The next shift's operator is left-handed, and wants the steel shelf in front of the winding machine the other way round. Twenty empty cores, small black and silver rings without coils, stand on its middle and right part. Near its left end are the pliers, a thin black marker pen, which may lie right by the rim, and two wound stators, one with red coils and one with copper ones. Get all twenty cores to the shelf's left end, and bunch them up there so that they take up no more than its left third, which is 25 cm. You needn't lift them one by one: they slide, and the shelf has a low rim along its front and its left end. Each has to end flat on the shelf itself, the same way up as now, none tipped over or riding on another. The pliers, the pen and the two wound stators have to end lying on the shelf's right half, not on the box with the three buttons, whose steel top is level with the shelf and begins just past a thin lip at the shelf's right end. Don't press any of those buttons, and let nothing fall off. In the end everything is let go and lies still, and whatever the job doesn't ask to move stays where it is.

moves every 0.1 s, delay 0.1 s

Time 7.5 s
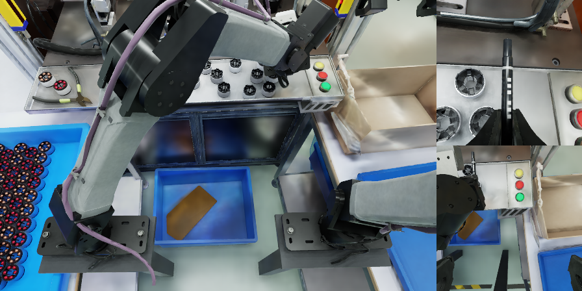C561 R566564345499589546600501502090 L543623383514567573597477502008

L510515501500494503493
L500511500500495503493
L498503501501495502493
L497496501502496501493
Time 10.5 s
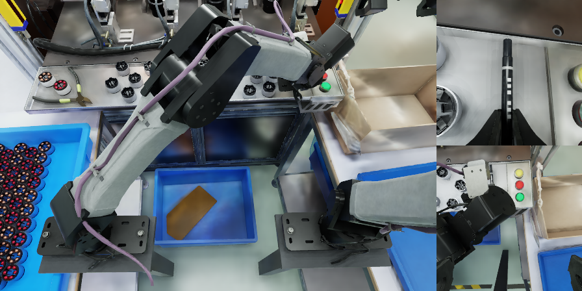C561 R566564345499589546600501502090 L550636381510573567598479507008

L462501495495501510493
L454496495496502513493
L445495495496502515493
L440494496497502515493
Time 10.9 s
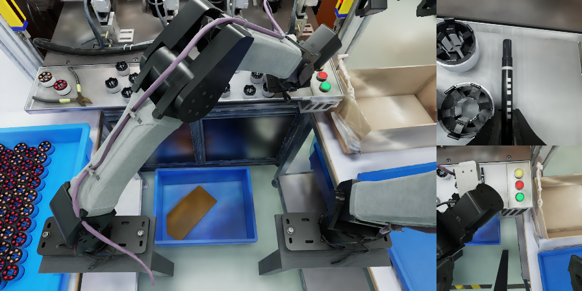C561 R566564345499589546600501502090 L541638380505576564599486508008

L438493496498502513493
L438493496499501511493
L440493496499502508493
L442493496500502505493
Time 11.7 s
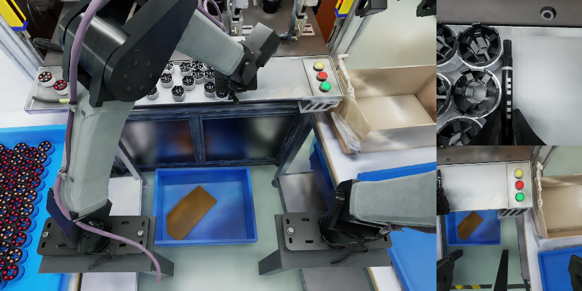C561 R566564345499589546600501502090 L506638378493578562600501510008

L449494496500504499493
L449493496500504499493
L452494496500504499493
L454496495500504500493
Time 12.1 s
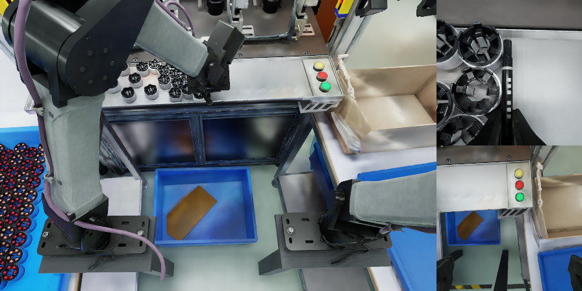C561 R566564345499589546600501502090 L490638377493578562600501510008

L461495495500504500493
L467495495500504500493
L475495495500504500493
L480495495500503500493
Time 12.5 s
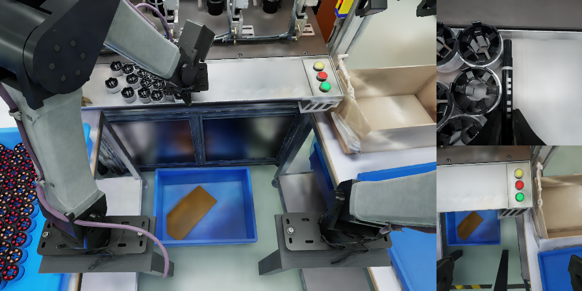C561 R566564345499589546600501502090 L478638377494578562600500509008

L488495496
L494495496
L503496497
L512497497
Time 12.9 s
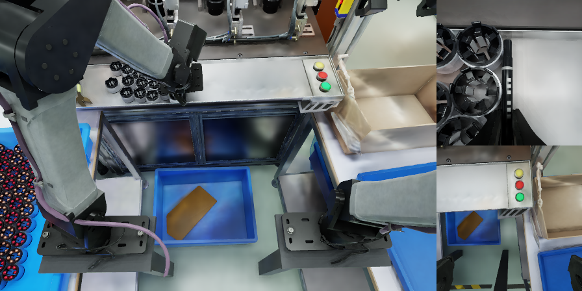C561 R566564345499589546600501502090 L476638377495578562600500508008

L516497498
L519498499
L513500499
L505501498
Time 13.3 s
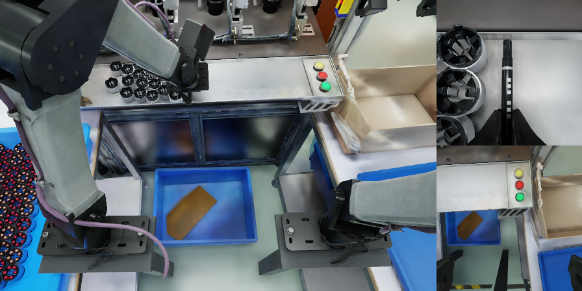C561 R566564345499589546600501502090 L480637377496578562600500507008

L500500498
hold
hold
hold
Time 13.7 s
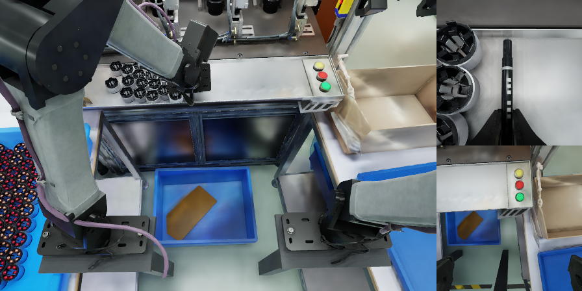C561 R566564345499589546600501502090 L481638377495578562600501507008

hold
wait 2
L500499500500501500518
L500499500500501500518
L501499500500501500515
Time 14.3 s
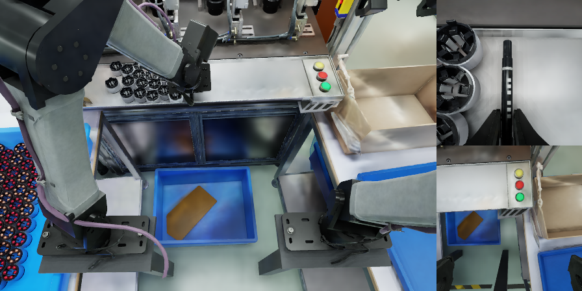C561 R566564345499589546600501502090 L481638377495578562600501508018

L501499500
L500499500
hold
L500488500
L500476500
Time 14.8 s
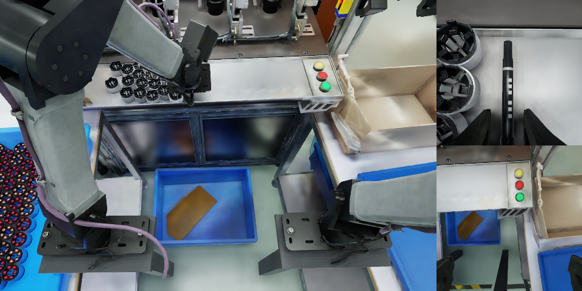C561 R566564345499589546600501502090 L481638377495578562600501508025

L501459500
L502443503
L491453502501496499500
L479472498498492500500
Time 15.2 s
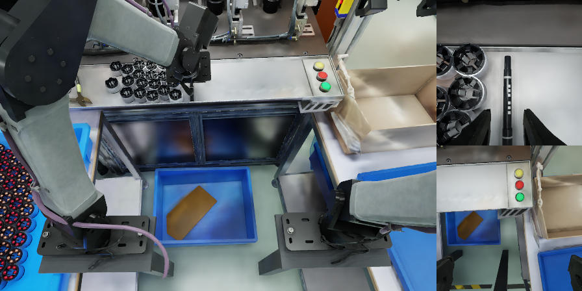C561 R566564345499589546600501502090 L481626377495577563600500508025

L454495494494482501500
L434504494492474501500
L417501497493466499508
L411498497494463498508
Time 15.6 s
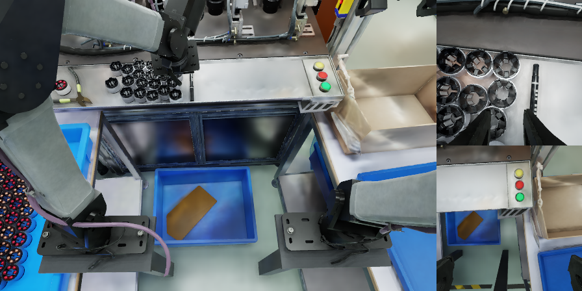C561 R566564345499589546600501502090 L470624377486581557597501523027

L410495497495462497508
L412494497496461497500
L413495496496461496506
L414500494495461496500
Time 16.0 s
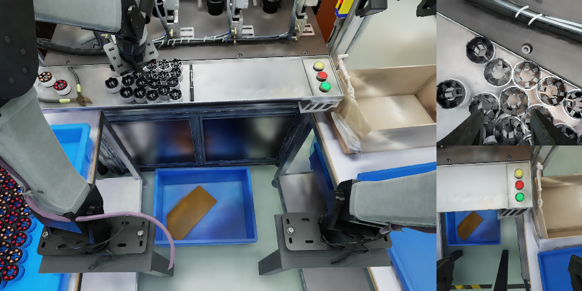C561 R566564345499589546600501502090 L441622377469584544581499558037

L414507492493462495506
L414513489491462495500
L417513487491463494505
L420511487492463493500
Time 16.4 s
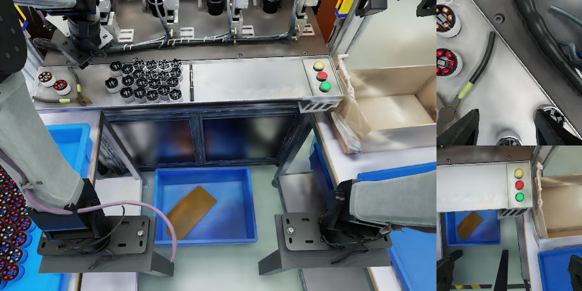C561 R566564345499589546600501502090 L413621378459587528552498585044

L432510487493467493500
L443511487494471493500
L463513485494479494500
L477513486494485494500
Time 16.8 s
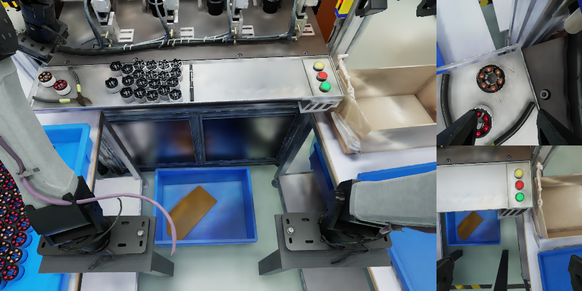C561 R566564345499589546600501502090 L389621379456589513521496598047

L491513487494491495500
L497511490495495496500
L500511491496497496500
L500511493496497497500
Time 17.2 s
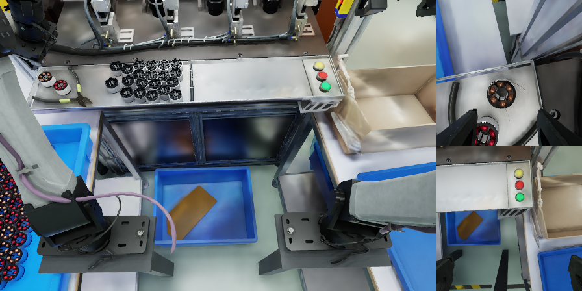C561 R566564345499589546600501502090 L385622377457590507513498599047

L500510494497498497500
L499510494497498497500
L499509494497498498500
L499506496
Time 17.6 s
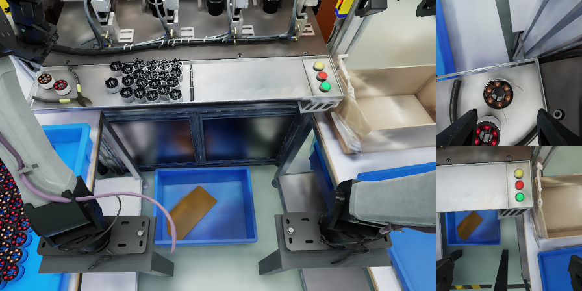C561 R566564345499589546600501502090 L385623376459591505512500599047

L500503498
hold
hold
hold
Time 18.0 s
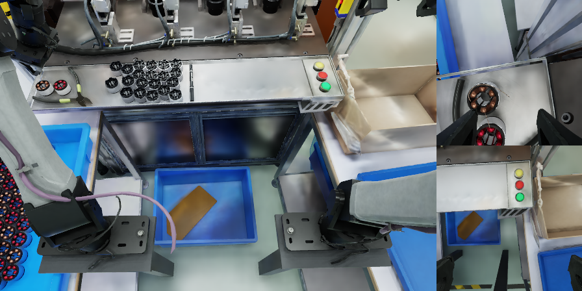C561 R566564345499589546600501502090 L385625375459591503510501599047

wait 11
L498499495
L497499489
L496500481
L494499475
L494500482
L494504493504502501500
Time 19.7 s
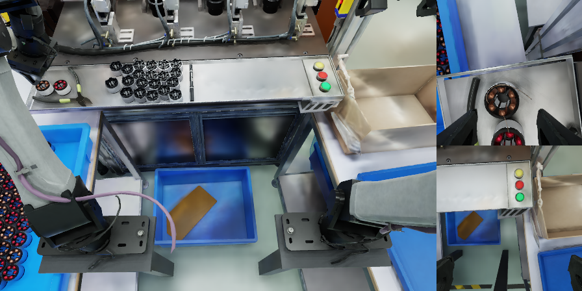C561 R566564345499589546600501502090 L385628369460592500509504600047

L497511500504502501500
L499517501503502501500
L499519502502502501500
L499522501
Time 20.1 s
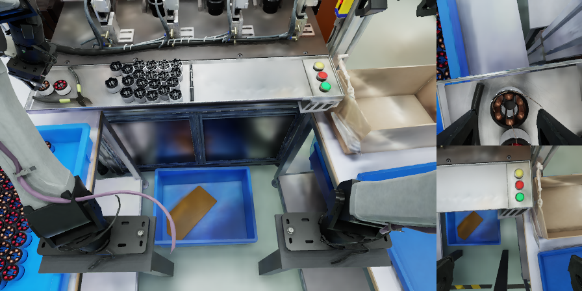C561 R566564345499589546600501502090 L384631368459591502509501600047

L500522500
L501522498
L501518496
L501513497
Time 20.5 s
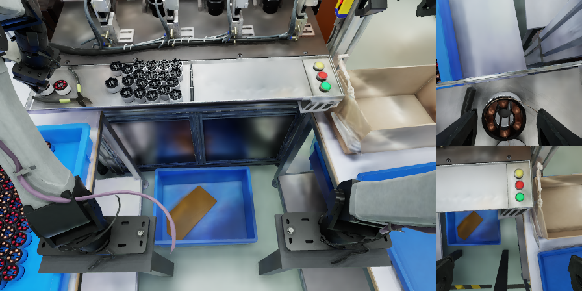C561 R566564345499589546600501502090 L383634369458591504509499600047

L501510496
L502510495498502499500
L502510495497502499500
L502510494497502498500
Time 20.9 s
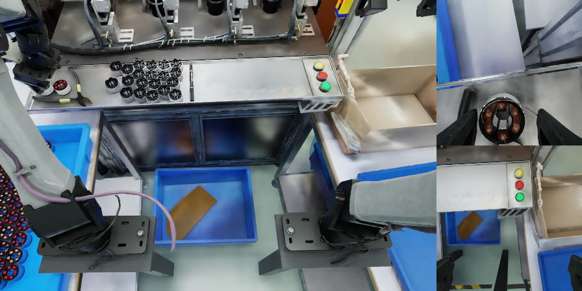C561 R566564345499589546600501502090 L383635369458591505509499600047

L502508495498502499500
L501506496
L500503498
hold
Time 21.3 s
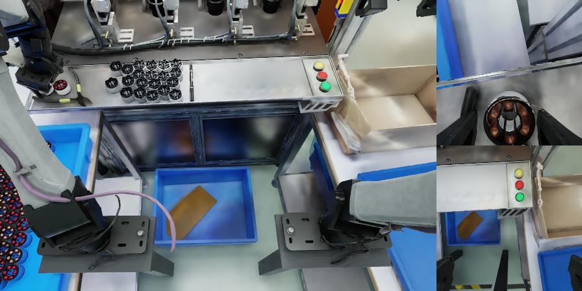C561 R566564345499589546600501502090 L384637368459591503511501599047

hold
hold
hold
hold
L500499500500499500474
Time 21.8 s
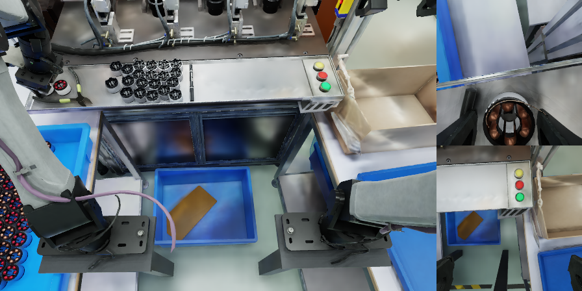C561 R566564345499589546600501502090 L384637368459591504511501599047

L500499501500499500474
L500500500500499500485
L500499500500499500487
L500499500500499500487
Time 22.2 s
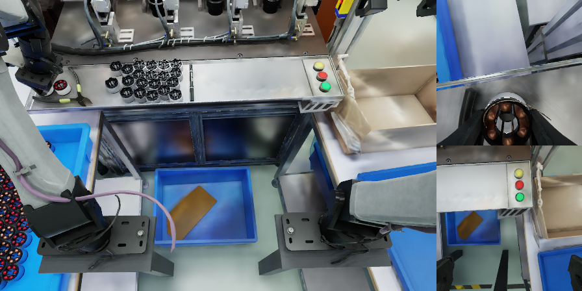C561 R566564345499589546600501502090 L384637368459591504511501599034

L500499500500499500487
L500487500
L500475500
L500459501
L501447501501500500490
L515452502502505501490
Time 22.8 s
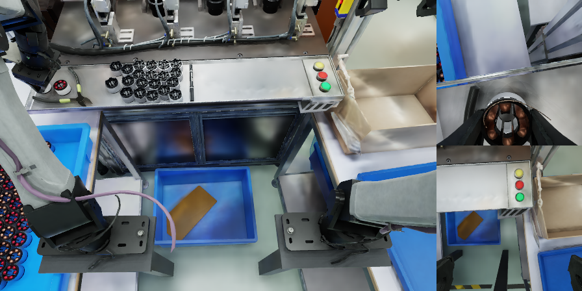C561 R566564345499589546600501502090 L384634368460592502511503599034

L529461503503510501490
L553474505502518501490
L575485508501526500490
L588490512501532500490
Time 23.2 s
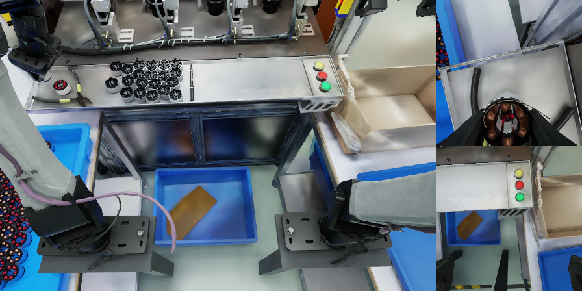C561 R566564345499589546600501502090 L392625369460592506519502598034

L589488516503534500490
L586485518505534501490
L586485519506533500490
L586486518505533500490
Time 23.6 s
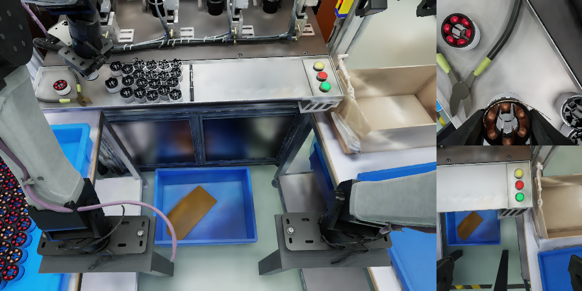C561 R566564345499589546600501502090 L421626372465592516552505585034

L587487517505533500490
L587488515505534499490
L588487517505534499490
L589487519505534499490
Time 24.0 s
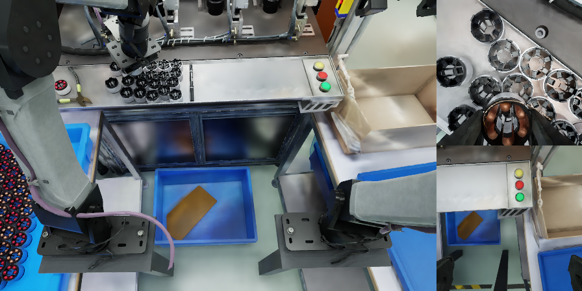C561 R566564345499589546600501502090 L449625375474593527578504562034

L591489522504534499490
L588495518503533499490
L584498515501532499490
L568500510501527500490
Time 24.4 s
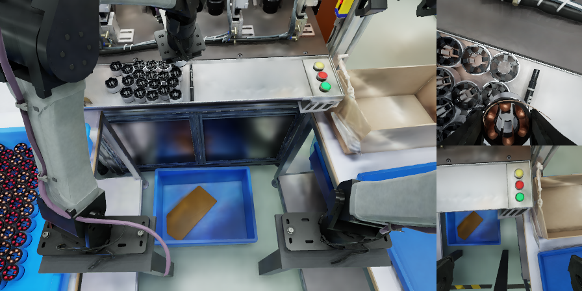C561 R566564345499589546600501502090 L478623381486592537594501533034

L556501509501523500490
L536512505501516500490
L523522504501511500490
L513529503502507499490
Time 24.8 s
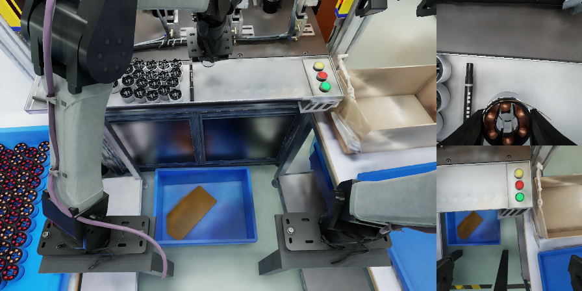C561 R566564345499589546600501502090 L493626384494592538599502513034

L510531503502505499490
L508525502502504499490
L509517503503504498490
L509507503504503498490
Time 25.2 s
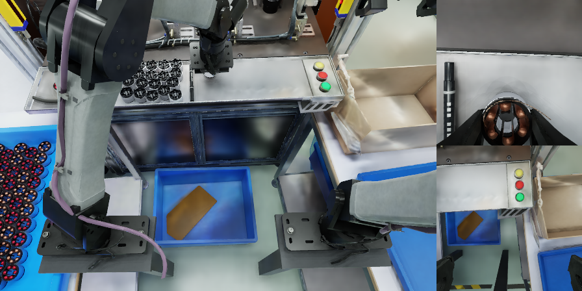C561 R566564345499589546600501502090 L494636384494593537599503511034

L508501503504503498490
L508499503503503498490
L507500501502503499490
L507500500502503499490
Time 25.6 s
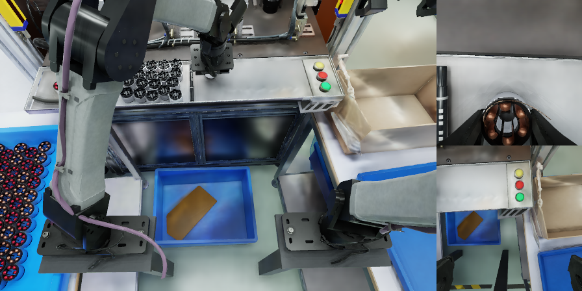C561 R566564345499589546600501502090 L494637384495592538599501510034

L506500500502503499490
L506500499501503499490
L504499499
L503498500
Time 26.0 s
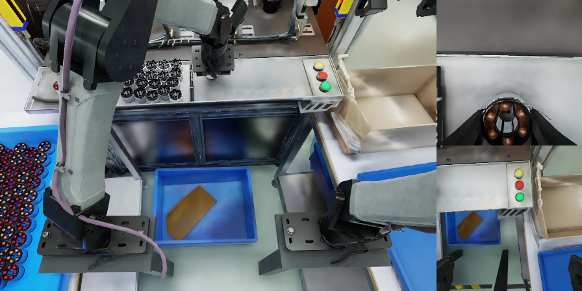C561 R566564345499589546600501502090 L495638384496592539600501508034

L501498500
hold
hold
hold
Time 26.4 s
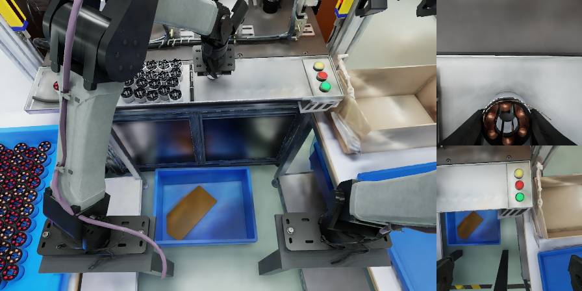C561 R566564345499589546600501502090 L496638384497592539600500507034

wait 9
L500499500500500500516
L500499500500500500516
L500498500500500500513
hold
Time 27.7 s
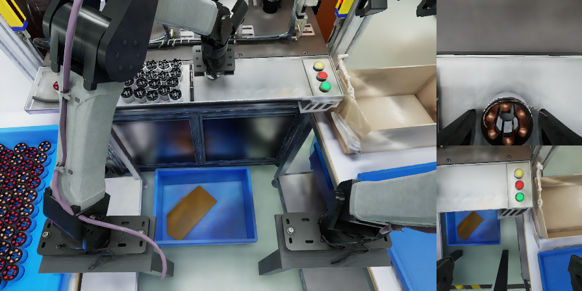C561 R566564345499589546600501502090 L496638384497592539600500507049

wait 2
L500486500
L500473501
L500458502
L500446504
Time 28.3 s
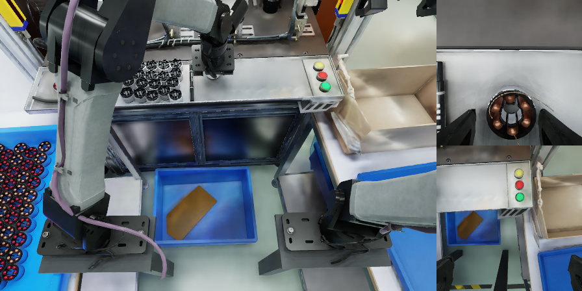C561 R566564345499589546600501502090 L495635383496592538600501507049

L487458501502501499500
L471475496501502500500
L447494489499505502500
L426506488498507502500
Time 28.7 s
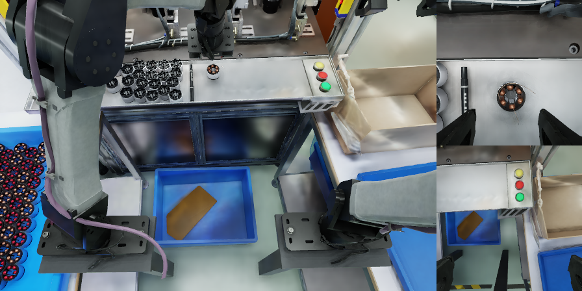C561 R566564345499589546600501502090 L492622383499591541600499505049

L416505490500509501500
L418500494502511499500
L423495497505514498500
L425496497505515498500
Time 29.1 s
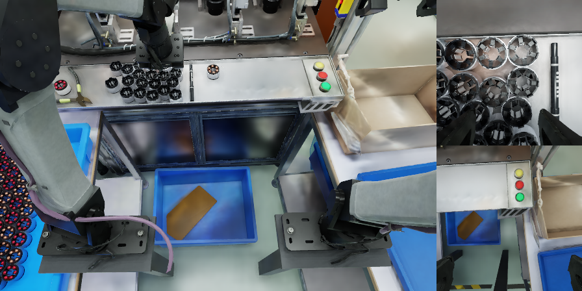C561 R566564345499589546600501502090 L463624375498593536600501503049

L424499495504516499500
L424500494504517500500
L424500493504518500500
L424500492503519499500
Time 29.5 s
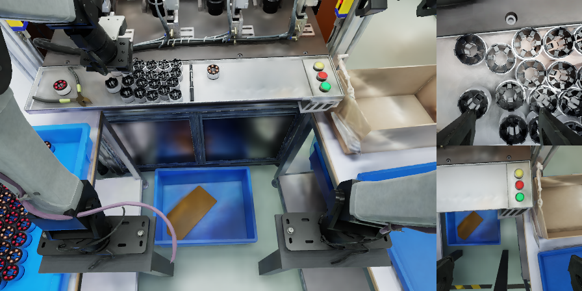C561 R566564345499589546600501502090 L435624372502593537600500496049

L424500491503519499500
L425501490502519499500
L435504493502518499500
L446509493500517498500
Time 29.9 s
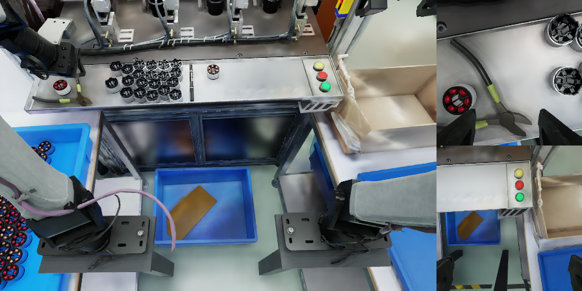C561 R566564345499589546600501502090 L407621367505591540599501487049

L466510495499515497500
L478509497499512497500
L492508499500509497500
L499508501500506496500
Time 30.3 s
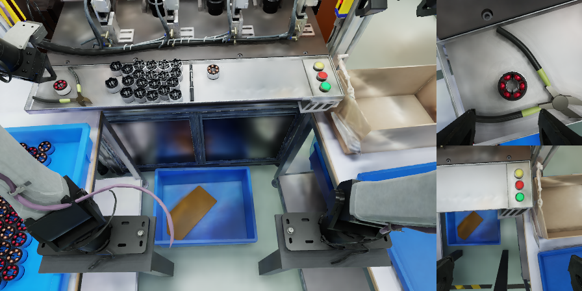C561 R566564345499589546600501502090 L393622365507591540597502477049

L502508502500504496500
L501508503500502496500
L500508503500502496500
L499508503500501496500
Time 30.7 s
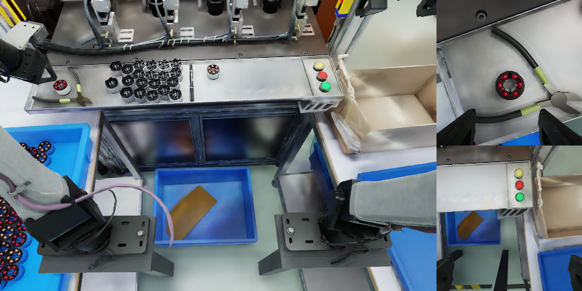C561 R566564345499589546600501502090 L393622365509591540596502473049

L499507502499501497500
L499504501
hold
hold
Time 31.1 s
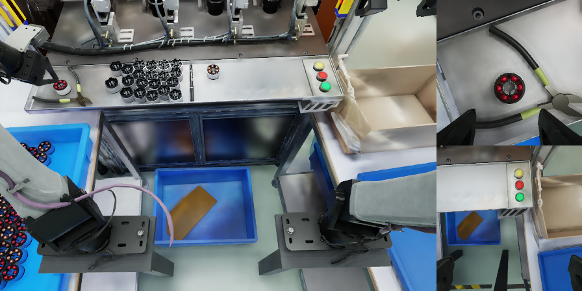C561 R566564345499589546600501502090 L393624366512591539596499473049

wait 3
L501505505
L503510510
L504520511
L503528510
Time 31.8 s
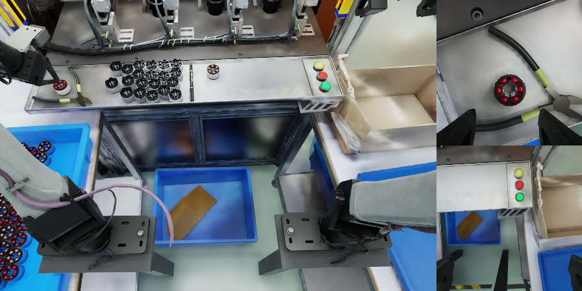C561 R566564345499589546600501502090 L393626366514591538596497472049

L503529509
L504530505
L503524502
L503518502
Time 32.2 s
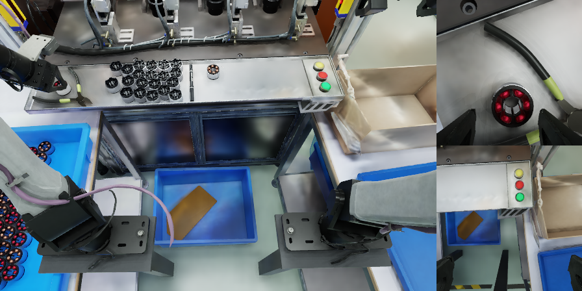C561 R566564345499589546600501502090 L393634368514591538596497472049

L502510503
L503507502
L504506500
L505506499
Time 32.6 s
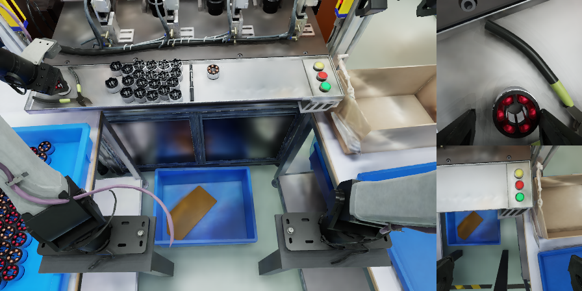C561 R566564345499589546600501502090 L393636369513591539596498472049

L505506499
L505506499
L504505499
L502503499
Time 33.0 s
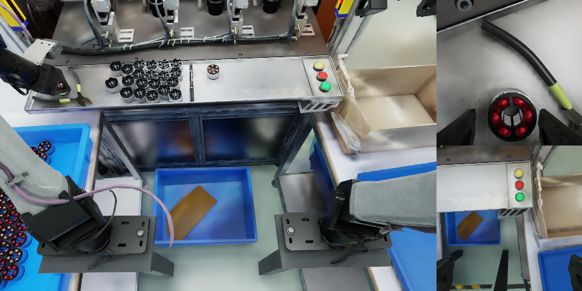C561 R566564345499589546600501502090 L394636369513591539596498472049

L500502499
L499501499
hold
hold
